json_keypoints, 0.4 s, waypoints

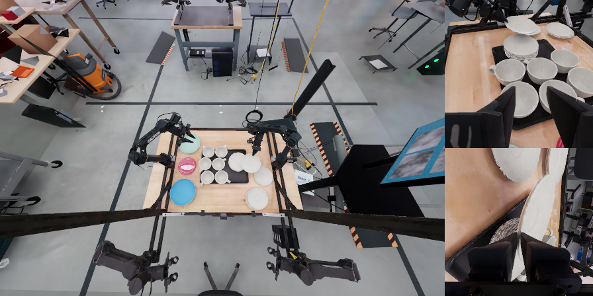R 64 -244 117, -72 24 -65, -62 19 76, 4. L 130 224 241, -27 -84 -47, -95 30 2, 32. Camera -301 4 1055, 41 0 -91, 0 -100 0
{"right": {"points": [151.5, -272.2, 195.0, 71.9, -245.9, 108.3, 57.1, -241.4, 126.6]}, "left": {"points": [162.4, 324.9, 296.8, 105.2, 231.8, 241.0, 154.5, 216.4, 240.1]}}

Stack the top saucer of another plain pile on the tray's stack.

{"right": {"points": [216.3, -235.2, 168.8, 132.8, -187.0, 96.8, 123.7, -181.5, 113.8]}, "left": {"points": [162.4, 325.0, 296.7, 104.9, 231.9, 240.9, 154.5, 216.4, 240.0]}}
